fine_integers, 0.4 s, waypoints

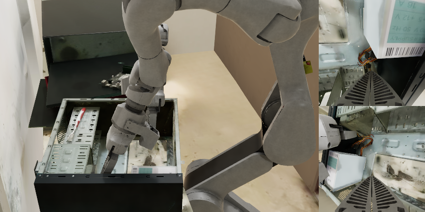R 186 133 136, -6 53 -84, 33 -79 -52, 0. L 298 288 108, 36 30 -88, -24 95 23, 0. Base. Camera -10 1151 978, 13 -82 -56, -99 -16 0
18571,13268,13602,-25376,-4503,-423,0,29827,28825,10808,-2619,27009,3811,0,0,0,0

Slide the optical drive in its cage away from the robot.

19817,9761,16009,-26013,-5576,-132,0,33267,29456,10613,-2574,26354,3592,0,0,0,3
